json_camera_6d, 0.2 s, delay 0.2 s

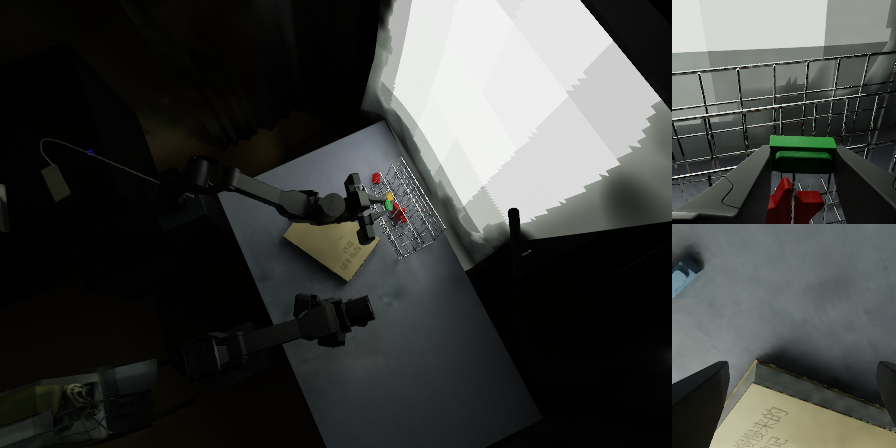R -8 213 1082, 5 -3 100, -99 -11 4, 68. L 130 -49 1086, 94 -14 30, 23 94 -26, 23. Camera 1193, -1 -27 -96
{"right": {"position": [-0.008, 0.213, 1.082], "rotation": [-0.113, 0.993, 0.036, -0.993, -0.114, 0.042], "gripper": 0.068}, "left": {"position": [0.130, -0.049, 1.086], "rotation": [0.245, -0.318, -0.916, 0.226, 0.938, -0.265], "gripper": 0.023}}

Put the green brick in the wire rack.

{"right": {"position": [-0.008, 0.213, 1.082], "rotation": [-0.114, 0.993, 0.036, -0.993, -0.115, 0.041], "gripper": 0.069}, "left": {"position": [0.146, -0.056, 1.092], "rotation": [0.213, -0.316, -0.924, 0.242, 0.934, -0.264], "gripper": 0.000}}
